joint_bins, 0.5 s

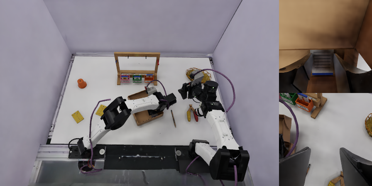R joints -4 61 41 -8 -27 -14, 330 -253 200, 81 40 -42, 44 -90 0, 56. L joints -63 135 109 -60 -29 -83, 268 -78 22, 46 19 -87, 38 -93 0, 43. Camera -149 10 974, 50 0 -87, 1 -100 1

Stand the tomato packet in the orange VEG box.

128 128 128 128 128 128 160 127 117 155 91 131 126 89
